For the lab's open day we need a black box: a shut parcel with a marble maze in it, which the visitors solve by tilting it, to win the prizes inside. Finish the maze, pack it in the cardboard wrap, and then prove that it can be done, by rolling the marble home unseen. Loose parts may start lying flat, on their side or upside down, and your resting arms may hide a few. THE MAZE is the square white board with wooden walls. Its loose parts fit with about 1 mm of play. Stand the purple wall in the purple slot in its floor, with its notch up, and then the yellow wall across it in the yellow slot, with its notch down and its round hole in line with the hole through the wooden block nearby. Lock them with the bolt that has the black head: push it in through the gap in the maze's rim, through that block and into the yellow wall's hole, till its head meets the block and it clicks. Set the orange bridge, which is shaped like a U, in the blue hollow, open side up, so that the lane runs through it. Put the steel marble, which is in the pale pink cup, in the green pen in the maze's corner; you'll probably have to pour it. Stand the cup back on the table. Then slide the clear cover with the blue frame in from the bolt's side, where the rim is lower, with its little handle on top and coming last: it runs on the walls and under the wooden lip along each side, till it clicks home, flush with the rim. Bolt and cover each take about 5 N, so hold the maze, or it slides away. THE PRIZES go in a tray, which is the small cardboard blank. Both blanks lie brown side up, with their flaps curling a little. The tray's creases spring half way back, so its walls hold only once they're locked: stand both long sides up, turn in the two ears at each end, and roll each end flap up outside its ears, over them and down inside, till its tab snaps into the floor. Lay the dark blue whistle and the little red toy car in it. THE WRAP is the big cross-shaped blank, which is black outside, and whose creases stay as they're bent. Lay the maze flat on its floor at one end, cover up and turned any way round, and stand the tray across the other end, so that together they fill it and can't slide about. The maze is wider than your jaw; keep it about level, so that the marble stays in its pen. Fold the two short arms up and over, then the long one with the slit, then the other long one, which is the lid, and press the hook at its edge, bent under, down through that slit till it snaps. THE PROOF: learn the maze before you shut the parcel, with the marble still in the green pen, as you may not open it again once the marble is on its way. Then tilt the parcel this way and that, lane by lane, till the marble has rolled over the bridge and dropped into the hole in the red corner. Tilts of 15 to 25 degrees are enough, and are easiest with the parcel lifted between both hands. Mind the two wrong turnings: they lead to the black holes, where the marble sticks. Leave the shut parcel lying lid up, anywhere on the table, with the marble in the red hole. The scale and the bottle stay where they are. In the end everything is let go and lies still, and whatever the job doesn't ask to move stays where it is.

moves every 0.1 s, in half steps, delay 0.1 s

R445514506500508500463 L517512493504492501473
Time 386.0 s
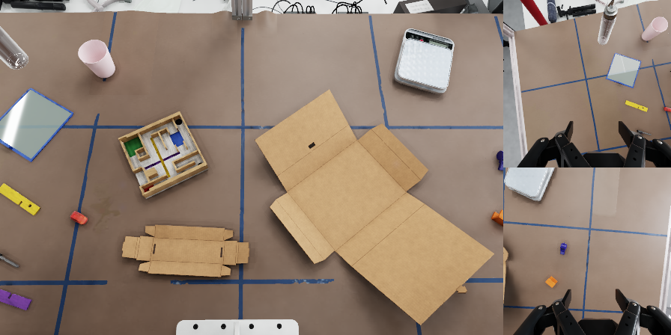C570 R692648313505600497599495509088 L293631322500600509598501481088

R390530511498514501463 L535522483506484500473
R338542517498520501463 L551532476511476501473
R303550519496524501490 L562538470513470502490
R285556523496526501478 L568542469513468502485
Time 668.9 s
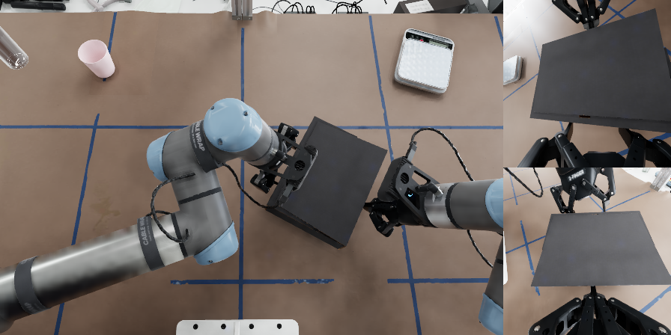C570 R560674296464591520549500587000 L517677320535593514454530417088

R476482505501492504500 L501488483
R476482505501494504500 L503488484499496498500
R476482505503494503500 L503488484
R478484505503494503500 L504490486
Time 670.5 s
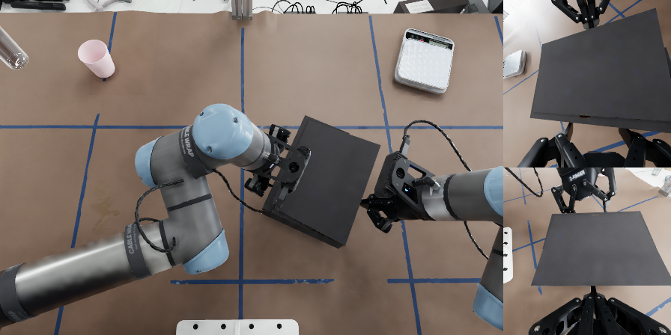C570 R557672297463591517542500591000 L513675318534593516459530414088

R482488503 L511494488
R484488503 L513494488
R484490503 L514494490
R484490503 L514494490
R484490503 L514494490
R484490503 L514494490
R484488503 L514494490
R484488503 L514494490
R484488503 L514494490
R484488503 L514494490
R484486503505498503500 L515494489500502494500
R482484503506498500500 L517496486501502491500
R482482503510498493500 L519498488505502484500
R484480503515498487500 L521502487510502478500
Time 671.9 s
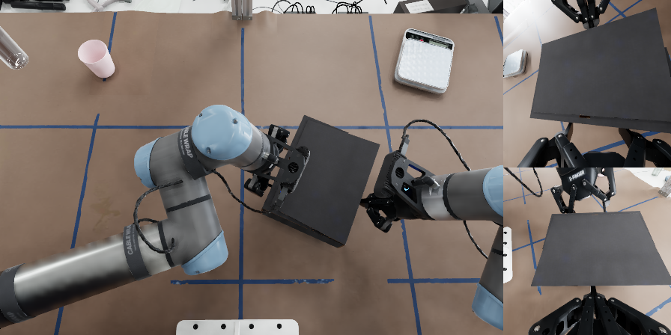C570 R557672297463591517542500591000 L513675318534592517460531414088

R484480503519500481500 L524504488515502474500
R484478503522500476500 L524506490520502469500
R484480503526500475500 L525506492524500470500
R484480503530498474500 L525506494528500468500
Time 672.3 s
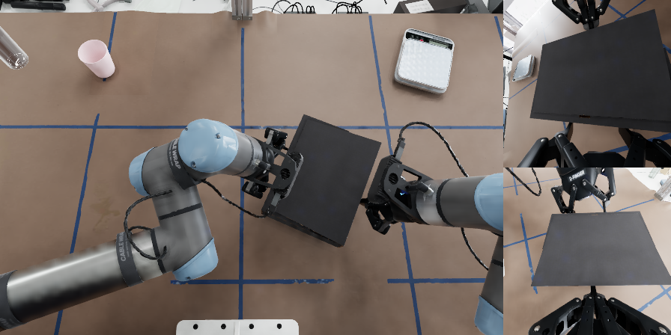C570 R557671297471593524542490590000 L514676318543587522463540416088

R482484503531498480500 L524502495529500472500
R482486503533496484500 L522498495530500476500
R480490504531496491500 L519492494528500483500
R482494503529496497500 L519486492526500488500
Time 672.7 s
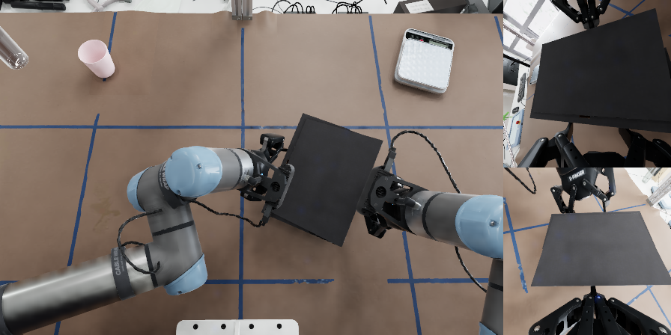C570 R558670298481592535539475588000 L514678319552579533468553421088

R483504505526496511500 L515478489523498501500
R481512506524494522500 L511472488521496514500
R480520508521494533500 L508466485518496526500
R480524508519492540500 L507460483515494535500
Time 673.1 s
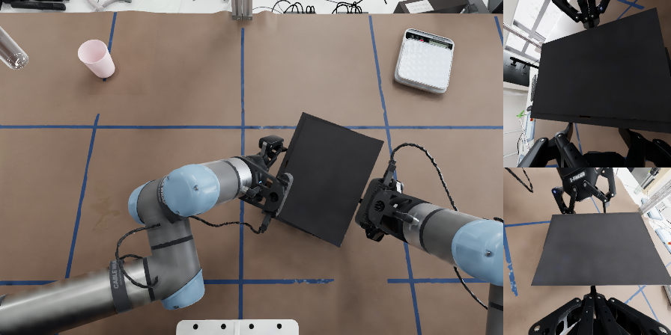C570 R557671298479587544538466586000 L514676320551576542469561427088

R476524510512492546500 L507458483510494539500
R476524510508492548500 L507458483507494542500
R473520508503492549500 L509458481500494542500
R473516506496492549500 L511460480494496542500
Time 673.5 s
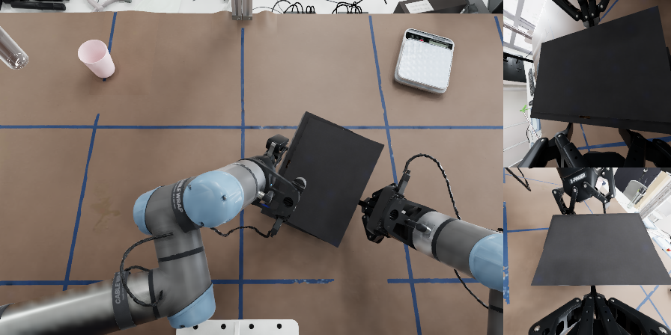C570 R557676299464580548541467585000 L513673319536580547461559429088

R472512504490492547500 L512462479488494541500
R470508505485492546500 L513466481483494541500
R470502503480490544500 L512472484476494537500
R471498501475490541500 L514476483471494534500
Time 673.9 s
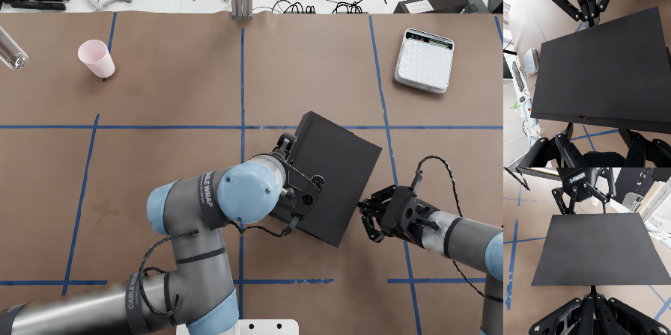C570 R556679299449574544544478587000 L513669318519587545453549426088

R472492498469490537500 L514482483465494530500
R474486496466490532500 L512486484462494526500
R475482495462490526500 L512492486460494519500
R479476494460490521500 L512496486457494516500
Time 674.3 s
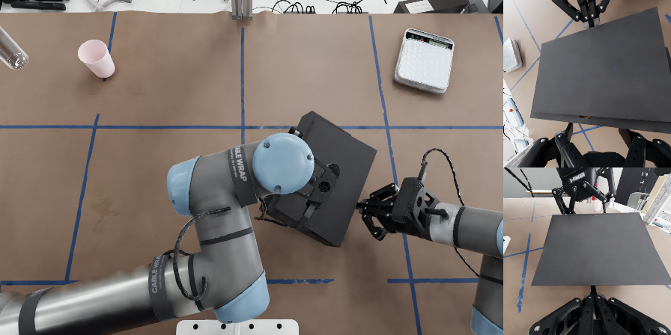C570 R555681299438571534543493590000 L513667318507593536450534420088

R482472495459492515500 L514502485454494508500
R486466494459492509500 L514506483453494502500
R488462495459492502500 L514510483453494496500
R491460497459492496500 L514514483453494490500
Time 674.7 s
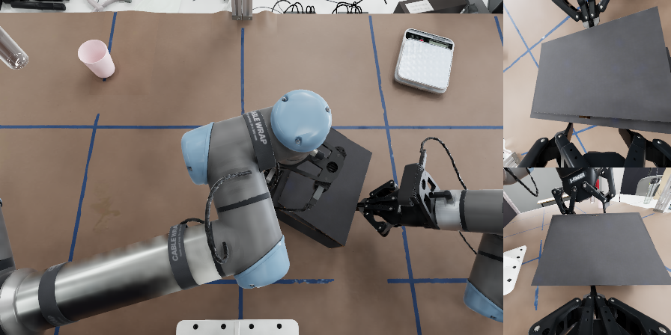C570 R554680297433572520540512591000 L512667318500598519451517414088

R493458498459492490500 L515518481455494484500
R496454499462492485500 L517520480457494478500
R496450501464492480500 L517524480462494472500
R497450503468492477500 L519524480465494469500
